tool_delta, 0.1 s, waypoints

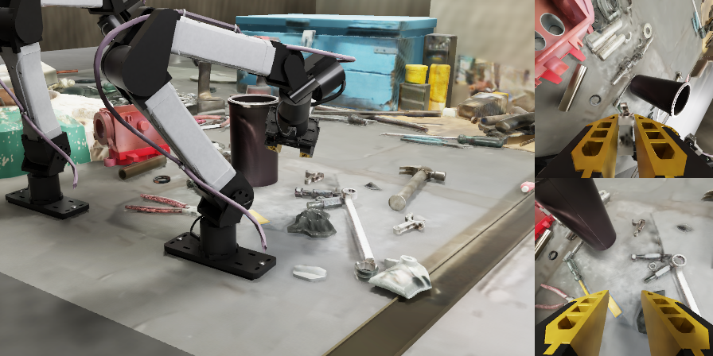R 49 293 1044, 0 72 69, 97 17 -18, 39. L -267 209 1326, 56 82 11, 83 -56 -1, 16. Camera 438, 0 32 95, 100 -1 0

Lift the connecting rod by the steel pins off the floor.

R470644468449476552501 L602452488529534451484
